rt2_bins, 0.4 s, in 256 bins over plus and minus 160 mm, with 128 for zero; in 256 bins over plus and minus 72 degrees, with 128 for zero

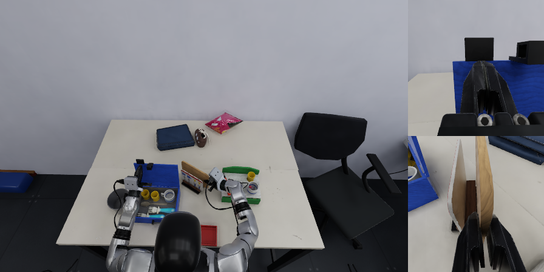R 389 -76 90, 49 74 -46, 83 -56 0, 7. L 382 223 219, 96 -8 26, -9 -100 1, 0. Camera -116 -47 1008, 66 -2 -75, -1 -100 1

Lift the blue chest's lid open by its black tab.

0 128 128 128 128 128 128 255 128 128 128 127 128 128 255
